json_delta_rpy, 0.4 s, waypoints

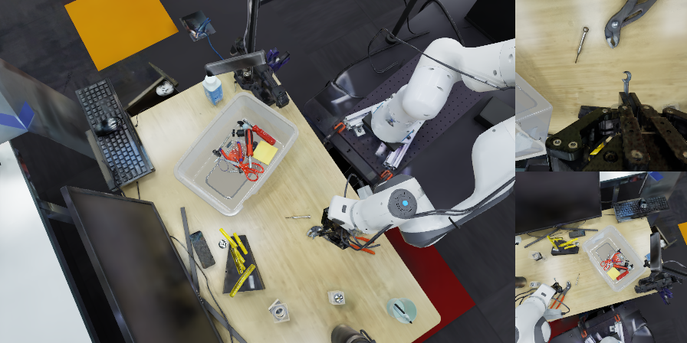R 493 123 187, 32 -17 -93, 30 95 -7, 6. Camera 719 84 1252, -18 -22 -96, -77 64 0

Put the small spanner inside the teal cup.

{"arm": {"position": {"x": -21.3, "y": 164.7, "z": -29.4}, "rotation": {"roll": 0.9, "pitch": -9.3, "yaw": 23.6}, "grip": 0.00}}
